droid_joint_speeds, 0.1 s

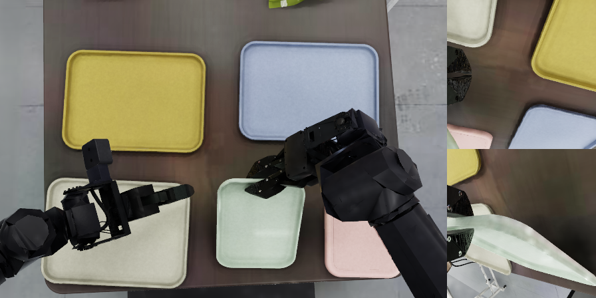R joints -15 -24 31 -91 -167 -37 -81, 319 -67 -27, -28 64 -72, -91 4 40, 13. L joints -29 49 -75 -91 122 21 14, 313 55 -87, 16 -64 -75, 20 -72 66, 3. Camera 300 -8 851, 10 -1 -99, -4 -100 1

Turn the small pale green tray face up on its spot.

[-0.50, 0.39, 0.14, 1.68, -0.06, 1.12, 0.21, 1.00, 0.00, 0.00, 0.01, 0.00, 0.00, -0.01, 0.00, 0.97]
